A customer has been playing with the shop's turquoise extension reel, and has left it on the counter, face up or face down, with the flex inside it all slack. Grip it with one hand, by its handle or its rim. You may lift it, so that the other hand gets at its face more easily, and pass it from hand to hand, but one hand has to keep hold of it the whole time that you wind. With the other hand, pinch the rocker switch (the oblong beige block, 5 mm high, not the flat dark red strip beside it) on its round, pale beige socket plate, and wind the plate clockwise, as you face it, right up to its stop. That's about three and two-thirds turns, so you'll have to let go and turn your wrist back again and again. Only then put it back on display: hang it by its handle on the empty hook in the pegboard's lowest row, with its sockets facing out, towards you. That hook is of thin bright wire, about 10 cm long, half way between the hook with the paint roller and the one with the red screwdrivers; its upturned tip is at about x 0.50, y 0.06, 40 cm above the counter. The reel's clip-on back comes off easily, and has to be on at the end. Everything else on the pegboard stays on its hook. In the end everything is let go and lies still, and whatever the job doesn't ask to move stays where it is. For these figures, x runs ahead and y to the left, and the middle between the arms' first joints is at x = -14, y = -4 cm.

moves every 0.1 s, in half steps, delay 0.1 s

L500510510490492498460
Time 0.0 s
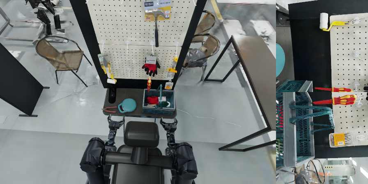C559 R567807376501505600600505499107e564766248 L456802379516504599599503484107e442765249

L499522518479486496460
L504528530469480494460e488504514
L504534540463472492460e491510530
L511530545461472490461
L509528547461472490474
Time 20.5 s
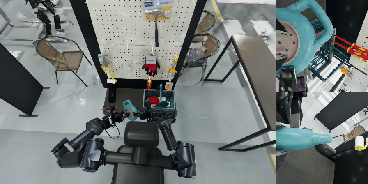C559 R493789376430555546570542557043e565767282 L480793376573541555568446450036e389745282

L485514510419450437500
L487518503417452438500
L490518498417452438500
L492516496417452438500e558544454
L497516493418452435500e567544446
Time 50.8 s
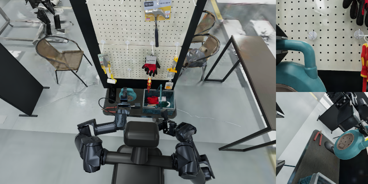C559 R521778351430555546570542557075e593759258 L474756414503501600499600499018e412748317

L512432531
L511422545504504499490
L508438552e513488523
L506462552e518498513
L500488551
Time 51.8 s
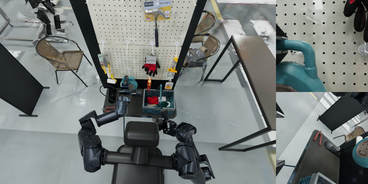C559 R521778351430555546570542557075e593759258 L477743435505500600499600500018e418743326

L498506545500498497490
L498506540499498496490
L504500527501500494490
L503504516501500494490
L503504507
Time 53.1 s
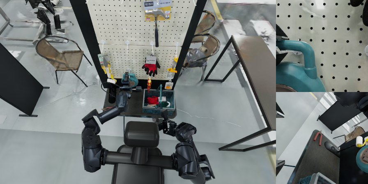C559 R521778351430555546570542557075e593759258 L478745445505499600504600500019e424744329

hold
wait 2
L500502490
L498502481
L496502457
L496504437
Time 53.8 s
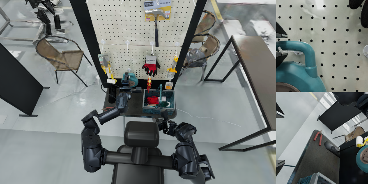C559 R521778351430555546570542557075e593759258 L477745442505499600504600501026e422744327

L499506409
L497506390
L501508402
L500510420
L499506457
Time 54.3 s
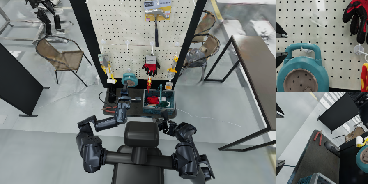C559 R521778351430555546570542557075e593759258 L476745420505499600504600501026e414747320

L502506486e499510486
Le504508492
hold
hold
hold
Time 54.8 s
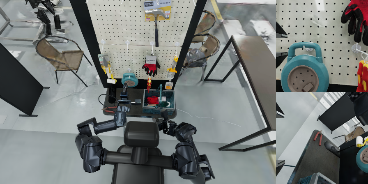C559 R521778351430555546570542557075e593759258 L476746416505499600503600501026e413749317

hold
hold
hold
hold
hold
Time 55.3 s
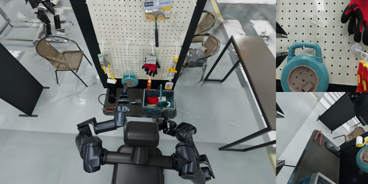C559 R521778351430555546570542557075e593759258 L476746416505499600504600501026e413749317

hold
hold
hold
hold
hold
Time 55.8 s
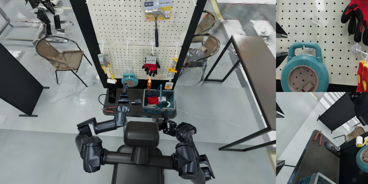C559 R521778351430555546570542557075e593759258 L476746416505499600504600501026e413749317

hold
hold
hold
hold
hold
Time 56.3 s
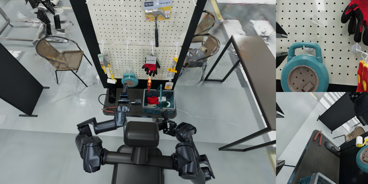C559 R521778351430555546570542557075e593759258 L476746416505499600504600501026e413749317

done
